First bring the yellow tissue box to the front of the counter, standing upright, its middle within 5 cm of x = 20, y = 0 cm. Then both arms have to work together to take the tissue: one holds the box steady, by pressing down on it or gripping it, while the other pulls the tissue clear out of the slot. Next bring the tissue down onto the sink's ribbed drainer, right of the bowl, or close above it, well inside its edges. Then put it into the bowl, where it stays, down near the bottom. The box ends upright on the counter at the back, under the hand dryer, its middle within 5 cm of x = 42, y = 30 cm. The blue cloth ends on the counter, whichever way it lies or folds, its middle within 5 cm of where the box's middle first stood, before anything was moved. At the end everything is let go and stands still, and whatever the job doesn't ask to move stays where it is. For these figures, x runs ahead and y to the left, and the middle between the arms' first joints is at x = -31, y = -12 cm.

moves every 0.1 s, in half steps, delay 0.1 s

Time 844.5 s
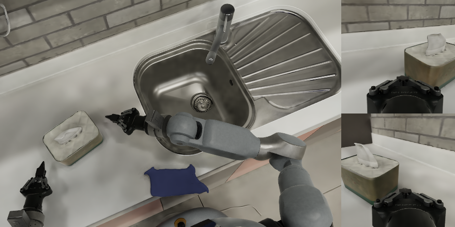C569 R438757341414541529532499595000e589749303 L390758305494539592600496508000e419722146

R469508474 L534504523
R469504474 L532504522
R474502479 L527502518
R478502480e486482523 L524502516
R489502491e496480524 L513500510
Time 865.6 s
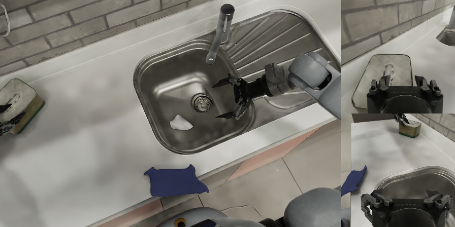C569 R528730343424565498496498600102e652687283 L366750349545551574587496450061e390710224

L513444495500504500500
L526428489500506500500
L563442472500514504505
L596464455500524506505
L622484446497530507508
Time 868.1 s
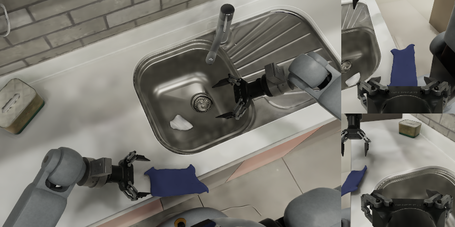C569 R528730343424565498496498600102e652687283 L486747286570571504509497400100e386705205

L508498497
hold
hold
L513504501
L525512502
L555532499
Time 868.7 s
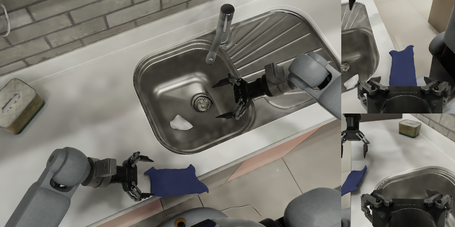C569 R528730343424565498496498600102e652687283 L488748286570572504508497400100e387706207

L576546499
L568560493e511526537
L545566495e510518524
L519562497
L505552498
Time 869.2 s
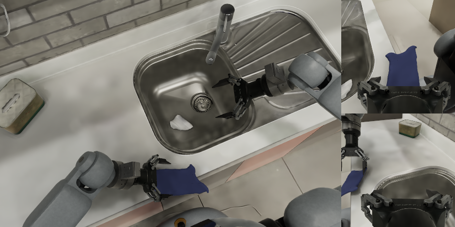C569 R528730343424565498496498600102e652687283 L502761286570572504508498400100e389712214

L498540499
L501532498
L500516500498500499460
L500506500498500499460
L499500502498500499460
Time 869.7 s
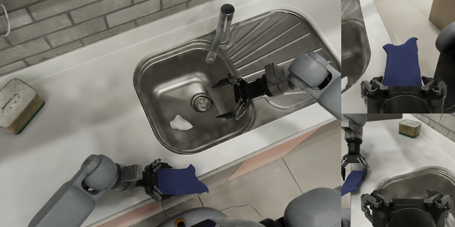C569 R528730343424565498496498600102e652687283 L502769286570572503508497400083e390714213

L500500500500500500460
L500500500500500500460
L500500500500500500460
L500500500500500500465
L500500500500500500466
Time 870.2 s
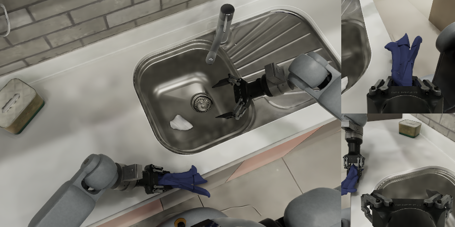C569 R528730343424565498496498600102e652687283 L502769286570571503508497400035e390714214

L500500500500500500466
L500492500
L500482500
L500456500e492476508
L500438500e491470511
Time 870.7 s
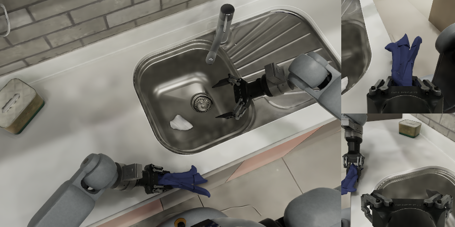C569 R528730343424565498496498600102e652687283 L502766286570571503508496400035e390714214

L500438500
L501444498
L500458500
L499472502
L500488500e495484507
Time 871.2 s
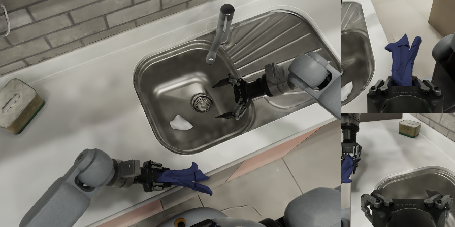C569 R528730343424565498496498600102e652687283 L502754286570572503508497400035e388708216

L502494501e496486505
hold
hold
hold
hold
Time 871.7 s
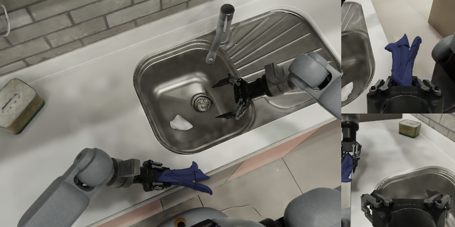C569 R528730343424565498496498600102e652687283 L502753286570572503508497400035e388707216

hold
hold
hold
hold
hold
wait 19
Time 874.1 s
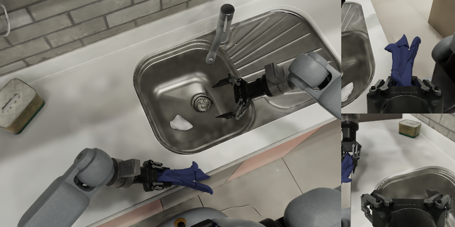C569 R528730343424565498496498600102e652687283 L502753286570572503508497400035e388707216

hold
hold
hold
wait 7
L487500505
L476500510
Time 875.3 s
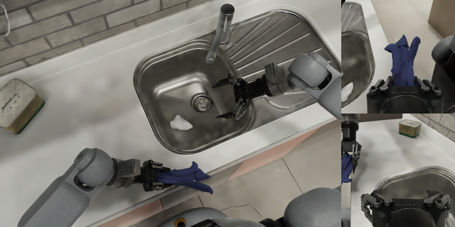C569 R528730343424565498496498600102e652687283 L502752286570571503507497400034e387706216

L442502526499496502490
L417504537499494502490
L390504552499490502490
L379502556500490500490
L373502560500488500490
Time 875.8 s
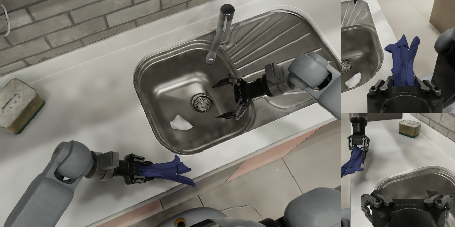C569 R528730343424565498496498600102e652687283 L485753292570571504509497400034e386703211

L372504559499488502490
L372504559499490502490
L372502559500490500490
L372502559500488500490e498484516
L370502557499488502490e499482523
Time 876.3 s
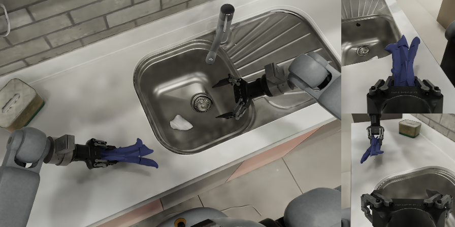C569 R528730343424565498496498600102e652687283 L455753306570571509516497401034e386700211

L371502555497490501490
L373504556498490499490
L376514553500488500490
L381522548499488502490
L406544535497492501490
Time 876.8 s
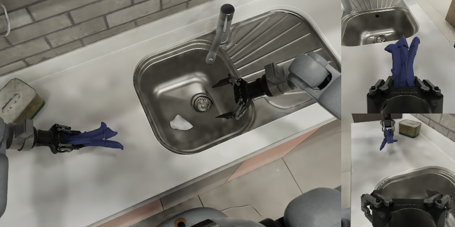C569 R528730343424565498496498600102e652687283 L426754319569571514522498402034e386696220

L427558526497494501490
L454562511
L471550507
L487538501
L494530498e502492510
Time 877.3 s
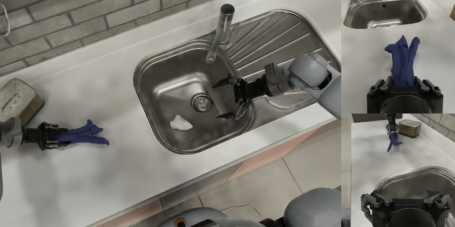C569 R528730343424565498496498600102e652687283 L414766324569571515524497403034e388693229

L496516498499500502540e501482507
L494508498499500502540
L496500500500500500540
L496502500500498500538
L496502498500500500524
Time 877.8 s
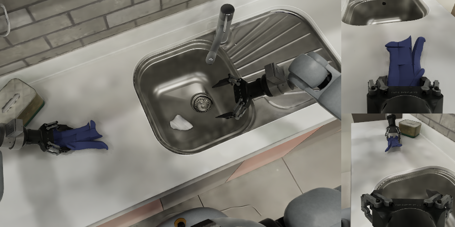C569 R528730343424565498496498600102e652687283 L414768325568571515524497403077e388692231

L497502497498500499514
L497502497
hold
hold
hold
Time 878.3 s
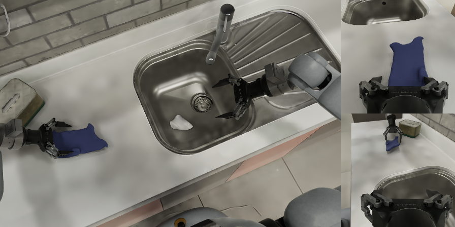C569 R528730343424565498496498600102e652687283 L414769324569571515524497403095e388692231

hold
L496490498
L493478497499498502500
L480444496
L473418493
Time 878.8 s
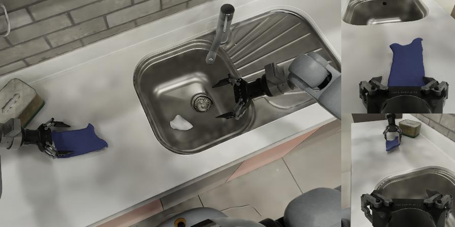C569 R528730343424565498496498600102e652687283 L413766324568572515525496403095e388690229

L453402483502490501500
L429404467500482504500
L421414455499476502500
L426422454500474500500
L435440458500478500506
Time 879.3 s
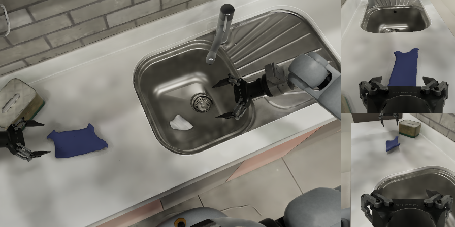C569 R528730343424565498496498600102e652687283 L398742318565572524539496408095e386672221

L448448468502482501506
L469466481499490502505
L479480487500494500500e503478486
L490492494
L493496497
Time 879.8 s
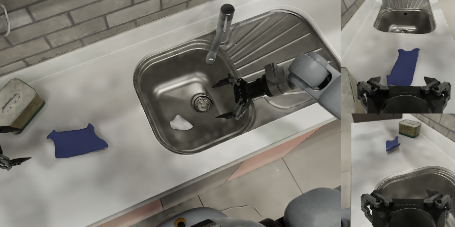C569 R528730343424565498496498600102e652687283 L388733312562571532549496413101e386664212

hold
hold
hold
hold
hold
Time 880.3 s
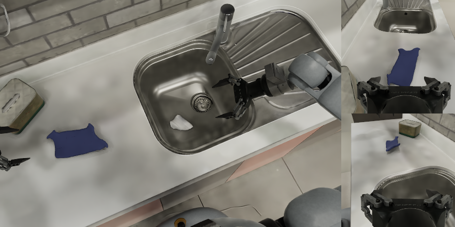C569 R528730343424565498496498600102e652687283 L388733312562572532549496413101e386663212

hold
hold
hold
hold
hold
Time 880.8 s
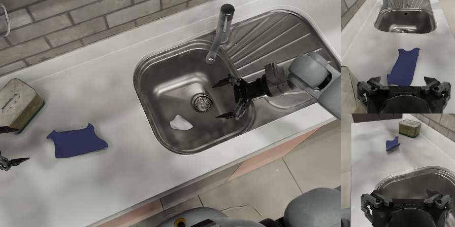C569 R528730343424565498496498600102e652687283 L388733312562572532549496413101e386663212

hold
hold
hold
hold
hold
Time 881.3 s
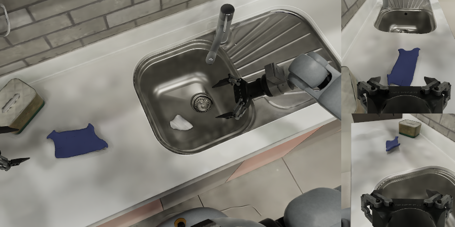C569 R528730343424565498496498600102e652687283 L388733312562572532549497413101e386663212

done
